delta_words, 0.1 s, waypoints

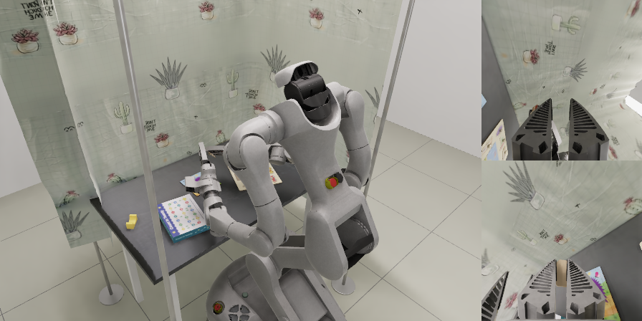R -143 929 1440, -90 21 38, 40 75 53, 25. L -171 872 1362, -22 -31 92, 9 -95 -30, 45. Base. Camera 1103, 0 56 83, 100 0 0

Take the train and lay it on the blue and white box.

R left 10 up 20 near 1 tipnear 4 ccw 2 tipleft 7 close 12 L right 0 tipaway 0 open 1 B500500500
